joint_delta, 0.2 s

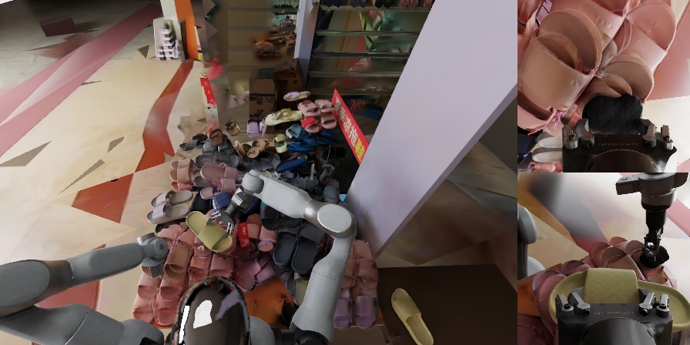R joints -130 -69 93 79 66 22 -69, 417 87 380, -37 62 -69, 60 73 33, 78. L joints 80 55 -33 -135 2 5 49, 396 354 284, 42 32 -85, -47 88 10, 72. Camera -101 -65 1274, 70 -5 -71, -4 -100 3

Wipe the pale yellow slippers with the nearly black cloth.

R500500500500500500500472 L479502495504486479509474
